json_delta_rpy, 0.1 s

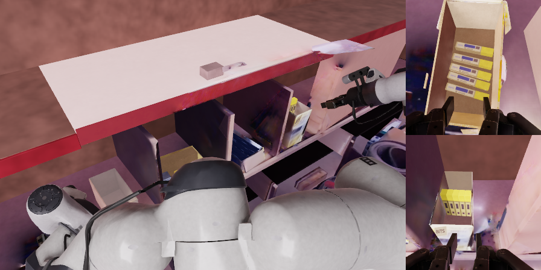R 453 -299 241, 77 -4 -64, -5 -100 0, 29. L 619 713 65, 39 -2 -92, -9 -100 -2, 44. Camera -31 690 875, 62 -47 -63, -61 -80 0

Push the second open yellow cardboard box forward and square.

{"right": {"grip": 0.34}, "left": {"position": {"x": -3.1, "y": -0.5, "z": 0.8}, "rotation": {"roll": -0.1, "pitch": 0.1, "yaw": 0.2}}}
